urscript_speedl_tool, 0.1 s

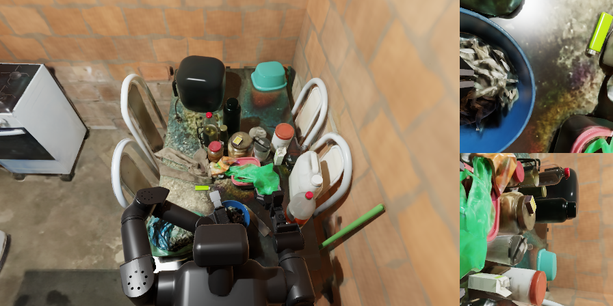R 204 1153 557, -16 24 96, 99 0 17, 107. L 7 1259 433, 9 93 35, 93 -21 30, 6. Camera 1379, 2 84 55, 100 -2 0

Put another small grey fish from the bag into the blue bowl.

speedl(in_tool([0.000, 0.000, 0.000, 0.00, 0.00, 0.00]), a=5) # right
rq_move(0) # right
speedl(in_tool([-0.009, 0.012, 0.035, 0.01, -0.02, -0.02]), a=5) # left
rq_move(246) # left
